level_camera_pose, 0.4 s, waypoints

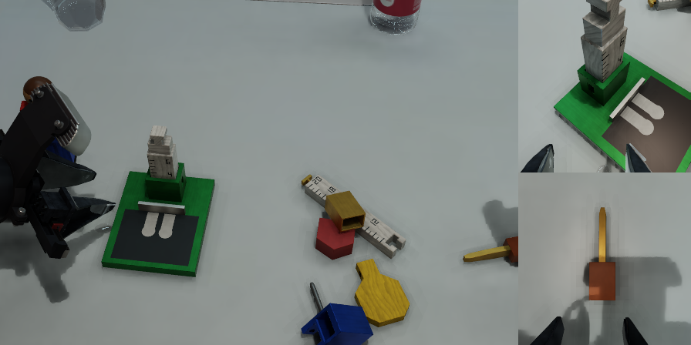R 303 569 407, -43 89 -13, -18 6 98, 39. L -168 569 442, 68 58 44, 54 0 -84, 44. Camera 623, 0 77 63, 100 0 0
R576642352457589487482506598039 L458642361568558544554500416044

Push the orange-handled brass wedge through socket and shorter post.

R574642352453587488482504598040 L458642360568558544554500416045
